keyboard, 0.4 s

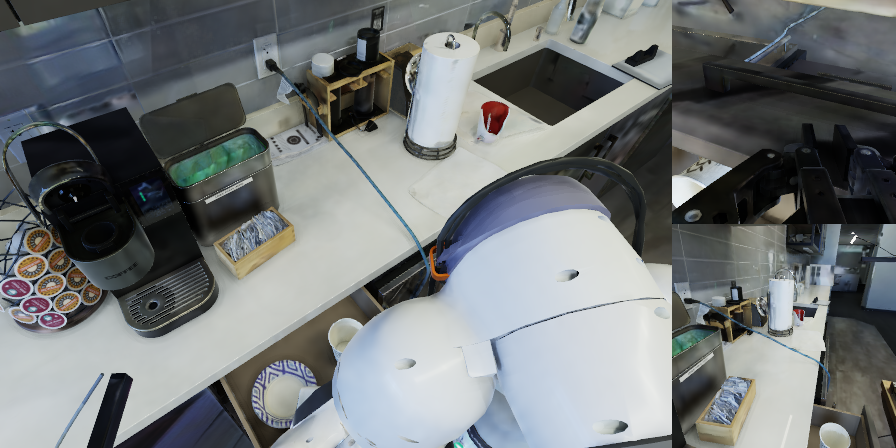R 0 888 203, 19 90 40, -74 39 -54, 19. Camera 1021, 0 77 63, 100 0 0

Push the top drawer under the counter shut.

> a28 f2 w35 i5 q3 j3 x1
